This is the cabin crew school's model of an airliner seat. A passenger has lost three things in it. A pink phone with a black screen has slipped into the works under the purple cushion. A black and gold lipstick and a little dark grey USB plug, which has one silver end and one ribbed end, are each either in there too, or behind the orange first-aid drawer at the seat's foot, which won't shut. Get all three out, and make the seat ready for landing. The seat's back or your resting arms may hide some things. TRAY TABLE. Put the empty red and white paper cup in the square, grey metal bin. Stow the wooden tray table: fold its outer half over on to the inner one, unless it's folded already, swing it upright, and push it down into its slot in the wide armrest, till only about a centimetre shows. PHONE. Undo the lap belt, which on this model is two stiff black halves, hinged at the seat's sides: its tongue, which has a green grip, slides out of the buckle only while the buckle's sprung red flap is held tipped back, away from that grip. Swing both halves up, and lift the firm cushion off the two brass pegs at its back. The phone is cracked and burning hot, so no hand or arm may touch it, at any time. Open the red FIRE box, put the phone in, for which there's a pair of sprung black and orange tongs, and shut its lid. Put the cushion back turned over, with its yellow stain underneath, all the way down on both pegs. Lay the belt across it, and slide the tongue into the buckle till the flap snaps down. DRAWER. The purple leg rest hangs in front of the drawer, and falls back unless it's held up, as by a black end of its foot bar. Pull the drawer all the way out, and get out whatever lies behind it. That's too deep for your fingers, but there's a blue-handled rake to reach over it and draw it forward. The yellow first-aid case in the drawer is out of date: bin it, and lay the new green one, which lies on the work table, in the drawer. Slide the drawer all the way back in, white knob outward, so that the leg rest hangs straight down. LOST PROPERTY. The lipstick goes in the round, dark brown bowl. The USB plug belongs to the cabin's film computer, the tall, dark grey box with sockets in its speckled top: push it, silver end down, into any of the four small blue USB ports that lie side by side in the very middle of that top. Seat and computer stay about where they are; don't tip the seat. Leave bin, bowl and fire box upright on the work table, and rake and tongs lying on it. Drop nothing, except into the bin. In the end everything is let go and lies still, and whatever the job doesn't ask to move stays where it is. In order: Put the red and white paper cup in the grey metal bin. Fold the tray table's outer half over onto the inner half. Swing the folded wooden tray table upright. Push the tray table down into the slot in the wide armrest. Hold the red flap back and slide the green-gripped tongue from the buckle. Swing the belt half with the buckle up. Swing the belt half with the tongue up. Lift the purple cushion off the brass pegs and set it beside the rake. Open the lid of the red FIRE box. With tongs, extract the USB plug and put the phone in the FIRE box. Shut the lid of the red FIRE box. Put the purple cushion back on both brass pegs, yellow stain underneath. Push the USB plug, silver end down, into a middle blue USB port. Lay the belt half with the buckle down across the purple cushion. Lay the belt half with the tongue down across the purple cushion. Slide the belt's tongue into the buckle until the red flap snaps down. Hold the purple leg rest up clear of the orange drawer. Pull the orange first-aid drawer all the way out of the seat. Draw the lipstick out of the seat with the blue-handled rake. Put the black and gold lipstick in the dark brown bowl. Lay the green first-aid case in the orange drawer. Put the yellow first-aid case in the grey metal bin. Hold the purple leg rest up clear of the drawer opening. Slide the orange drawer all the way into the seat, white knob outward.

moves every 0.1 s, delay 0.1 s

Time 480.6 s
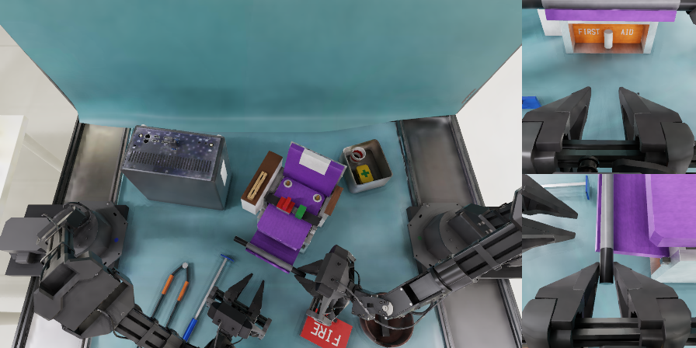C565 R517693276432564534546501589012 L493707274547529583587500451027

L497496499
L499498502
L500497502
L500497502
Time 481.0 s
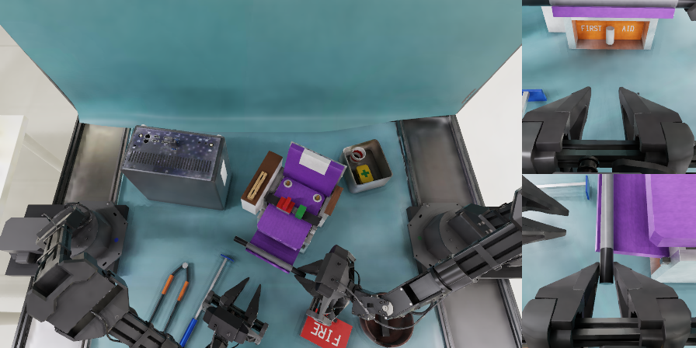C565 R517693276432564534546501589012 L492706273546530583587500451027

L500498502
L500497502
L500497502
L500498502
L500497502
L500497502
L500497502
L500498502
L500498502
L499498501
L499498501
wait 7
R498503497
R497506495
R497518494499500497500
R496529493498500496500
R499537497496501494500
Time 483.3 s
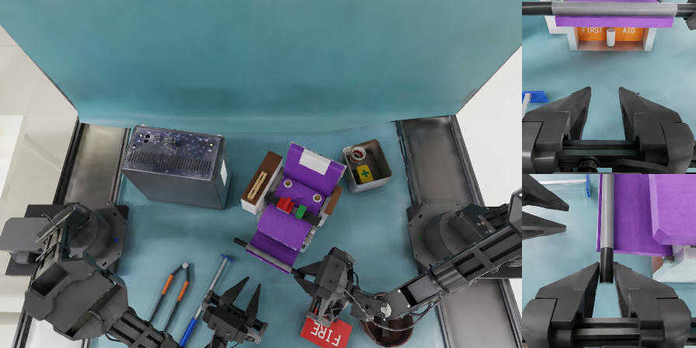C565 R517697275433566534545500589011 L492706273546530584587500451027

R501538502496501492500
R504537509495500492500
R507536515495501492500
R510532520496501493500
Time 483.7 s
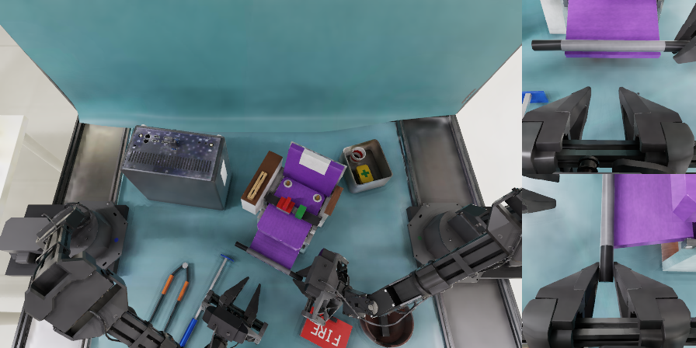C565 R518709276438573530544501590011 L492706273546530584587500451027

R512527525497502494500
R510519523499502496500
R507512520500503498500
R503507514
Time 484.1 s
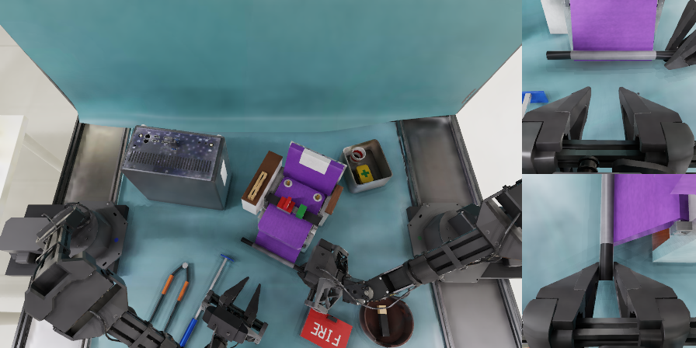C565 R522715281442577528544501590011 L492706273546530584587500451027

R501504511
R499502508500502500518
R499502507500502500518
R498501502499501500511
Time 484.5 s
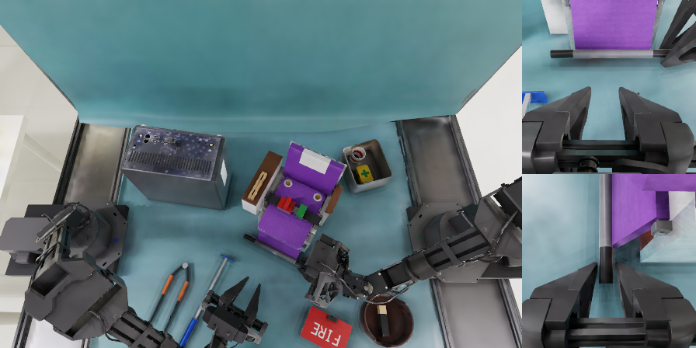C565 R522716285443577530547500588027 L492706273546530584587500451027

R499501495
R499501494
R499501494
R499501494
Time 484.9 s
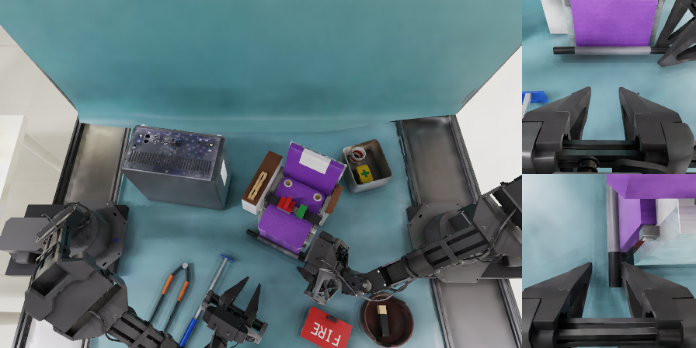C565 R522716285443577530547500588028 L492706273546530584587500451027

R503495492
R508489490
R512473486
R514462483
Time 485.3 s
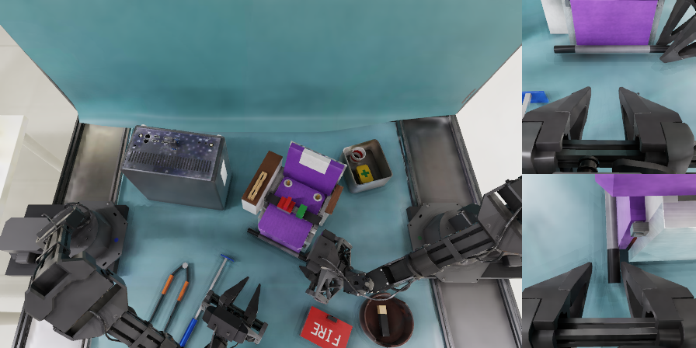C565 R525713285444577531548499588028 L492706273546530584587500451027

R509450484
R505444488
R499453489
R496464488497499503500
